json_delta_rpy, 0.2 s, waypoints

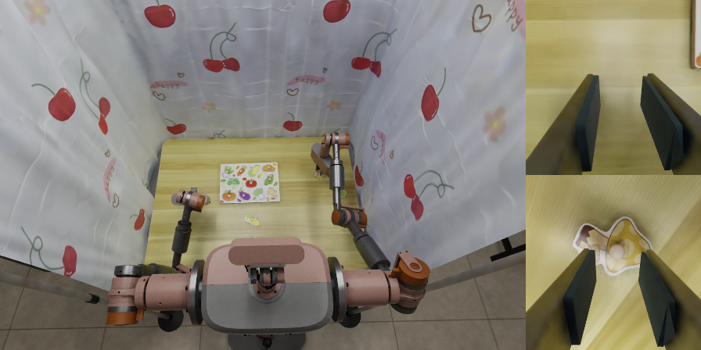R 621 -283 48, 4 -6 -100, -86 -50 -1, 27. L 448 308 90, 34 0 -94, 0 -100 0, 25. Camera -122 6 1382, 48 0 -88, -2 -100 -1

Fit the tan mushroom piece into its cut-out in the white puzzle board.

{"right": {"position": {"x": 0.9, "y": -0.8, "z": -7.5}, "rotation": {"roll": 0.0, "pitch": -0.1, "yaw": 0.0}}, "left": {"position": {"x": 0.1, "y": 0.0, "z": 0.0}, "rotation": {"roll": 0.0, "pitch": 0.0, "yaw": -0.1}, "grip": 0.33}}
